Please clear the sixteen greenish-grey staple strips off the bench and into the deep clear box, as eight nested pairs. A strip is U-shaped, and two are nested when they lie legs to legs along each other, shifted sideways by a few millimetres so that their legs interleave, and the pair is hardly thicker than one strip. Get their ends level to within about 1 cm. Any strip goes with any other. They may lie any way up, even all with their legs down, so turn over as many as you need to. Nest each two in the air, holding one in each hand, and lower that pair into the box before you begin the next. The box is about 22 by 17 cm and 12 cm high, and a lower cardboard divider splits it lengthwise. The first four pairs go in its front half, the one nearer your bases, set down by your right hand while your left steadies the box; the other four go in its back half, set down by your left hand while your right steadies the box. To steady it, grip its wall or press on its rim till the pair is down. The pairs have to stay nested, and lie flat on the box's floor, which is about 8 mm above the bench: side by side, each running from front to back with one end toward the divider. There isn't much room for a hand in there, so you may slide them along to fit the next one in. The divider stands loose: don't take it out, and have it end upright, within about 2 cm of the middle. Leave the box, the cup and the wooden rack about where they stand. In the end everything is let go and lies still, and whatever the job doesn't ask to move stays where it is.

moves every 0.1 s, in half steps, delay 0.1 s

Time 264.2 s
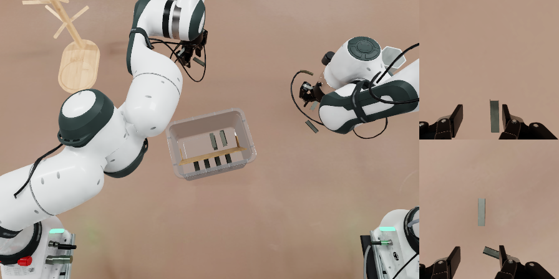C570 R581748367499600506585504447056e619595296 L482759420499600496561504579056e443667312

R492522518494498502500 L516462526508494496500
R490520514494498502500 L516456524508494496500
R490514516 L512458524508496496500
R490508518498496502500 L510458524508496496500
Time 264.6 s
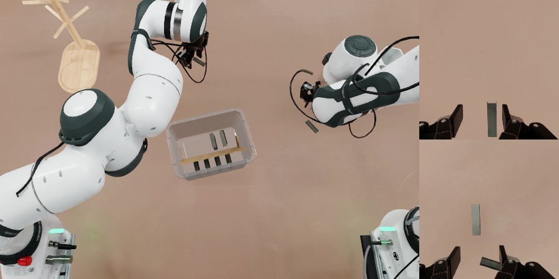C570 R583753368501600502583501444056e614598300 L483760420498600496561504579056e443668313

R490504518498494502500 L508462520506496496500e496472504
R488500516498494504500 L506468512504496496500e496472504
R488500516498494504500 L502478504
R488498516498494504500 L496490498
